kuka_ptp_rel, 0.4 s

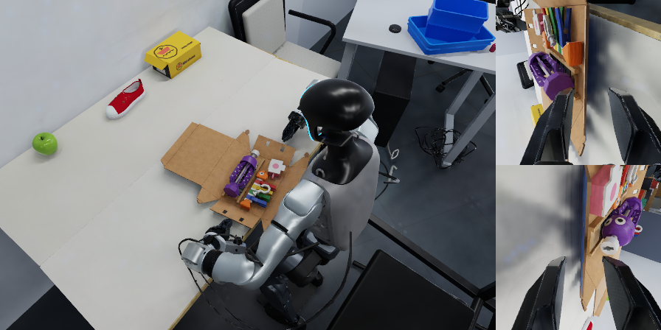R joints -52 -64 53 37 -107 -60 -72, 246 -178 46, 4 87 -50, -9 50 86, 30. L joints -7 74 -10 14 95 -69 55, 178 202 47, 18 -84 -50, -12 49 -86, 29. Camera -145 516 958, 37 -46 -81, -78 -63 0

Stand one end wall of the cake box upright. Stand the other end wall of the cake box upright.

R: PTP_REL {A1 1.99, A2 3.80, A3 -3.33, A4 -2.55, A5 5.57, A6 -0.38, A7 10.62}
R: GRIP(30.0)
L: PTP_REL {A1 -1.39, A2 -6.59, A3 0.87, A4 -2.75, A5 -7.11, A6 -0.72, A7 -14.86}
L: GRIP(29.6)
